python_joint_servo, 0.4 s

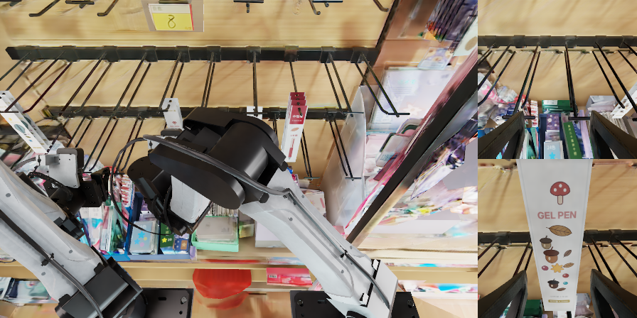R joints 60 142 63 63 59 13, 369 160 526, 99 0 -13, 0 -100 0, 61. L joints 51 114 14 69 46 23, 288 351 520, 93 0 -37, 1 -100 1, 62. Camera -82 -1 1051, 61 2 -79, 2 -100 -1
right.servo_j([1.045, 2.471, 1.097, 1.108, 1.037, 0.229])
right.gripper.move(0.061)
left.servo_j([0.882, 1.997, 0.245, 1.201, 0.804, 0.406])
left.gripper.move(0.062)

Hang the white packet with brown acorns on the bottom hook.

right.gripper.move(0.000)
left.servo_j([0.882, 1.996, 0.246, 1.198, 0.804, 0.406])
